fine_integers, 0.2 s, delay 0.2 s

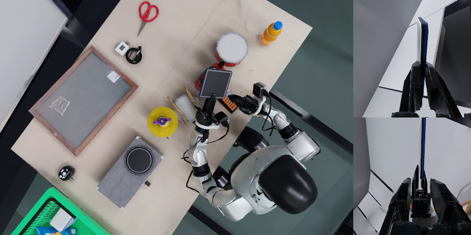R 251 -99 218, 68 49 54, 66 -8 -75, 27. L 304 -44 253, 49 -73 48, 65 -6 -76, 6. Camera 257 149 1194, 7 -6 -100, -66 -75 0
25104,-9932,21762,-10484,2538,-12896,2721,30412,-4372,25337,-421,12544,-17973,582

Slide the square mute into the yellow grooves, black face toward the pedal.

25104,-9932,21762,-10480,2539,-12906,2591,30207,-4585,25622,-334,12459,-18066,0
